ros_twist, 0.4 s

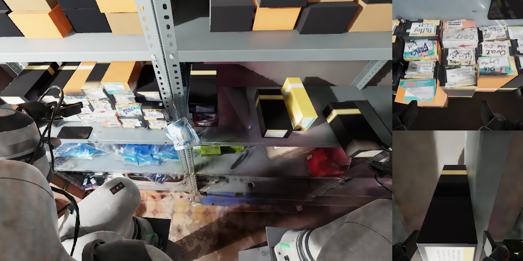R 379 -638 31, 86 51 0, -1 0 -100, 89. L 350 520 278, 84 -1 -54, 0 100 0, 89. Camera -46 39 711, 58 7 -81, 8 -100 -4

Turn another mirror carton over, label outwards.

right_twist: {linear: {x: 0.007, y: 0.008, z: 0.000}, angular: {x: 0.00, y: 0.00, z: 0.00}}
right_gripper: {position: 0.089}
left_twist: {linear: {x: 0.000, y: 0.000, z: 0.000}, angular: {x: 0.00, y: 0.00, z: 0.00}}
left_gripper: {position: 0.089}
